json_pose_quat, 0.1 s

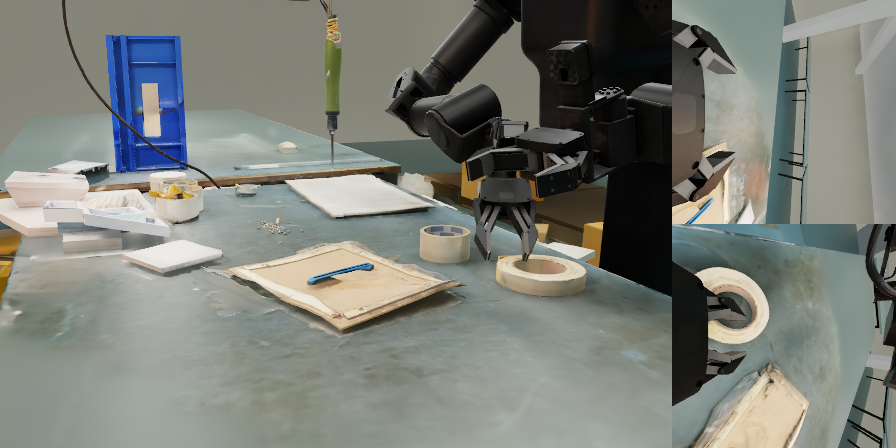R 271 205 48, 31 63 -71, 90 -44 0, 51. L 429 400 201, 95 18 -25, 19 -98 1, 107. Camera 860 1074 346, -32 -91 -24, -94 33 0
{"right": {"position": [0.271, 0.205, 0.048], "rotation": [0.201, -0.784, -0.491, -0.322], "gripper": 0.051}, "left": {"position": [0.429, 0.400, 0.201], "rotation": [0.056, -0.787, -0.080, -0.610], "gripper": 0.107}}

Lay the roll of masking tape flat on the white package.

{"right": {"position": [0.271, 0.206, 0.039], "rotation": [0.202, -0.785, -0.490, -0.321], "gripper": 0.052}, "left": {"position": [0.429, 0.399, 0.201]}}
